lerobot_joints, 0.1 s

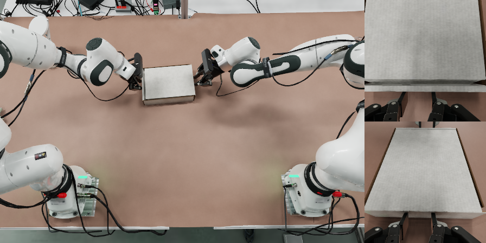R joints -22 69 58 -110 -35 163 -56, 503 -49 43, -7 68 -73, 99 11 1, 40. L joints 19 34 -42 -132 17 166 53, 484 247 39, 2 -31 -95, -100 -9 1, 40. Camera -91 14 1037, 34 1 -94, 0 -100 -1
{"right_j1.pos": -21.6, "right_j2.pos": 68.8, "right_j3.pos": 57.9, "right_j4.pos": -110.2, "right_j5.pos": -35.3, "right_j6.pos": 163.2, "right_j7.pos": -55.5, "right_grip.pos": 45, "left_j1.pos": 19.1, "left_j2.pos": 33.5, "left_j3.pos": -42.2, "left_j4.pos": -132.5, "left_j5.pos": 17.1, "left_j6.pos": 166.4, "left_j7.pos": 52.9, "left_grip.pos": 45}

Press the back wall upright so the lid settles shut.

{"right_j1.pos": -19.5, "right_j2.pos": 68.6, "right_j3.pos": 57.3, "right_j4.pos": -109.5, "right_j5.pos": -34.9, "right_j6.pos": 165.7, "right_j7.pos": -52.9, "right_grip.pos": 45, "left_j1.pos": 19.3, "left_j2.pos": 33.2, "left_j3.pos": -42.5, "left_j4.pos": -132.7, "left_j5.pos": 17.0, "left_j6.pos": 166.4, "left_j7.pos": 52.9, "left_grip.pos": 44}
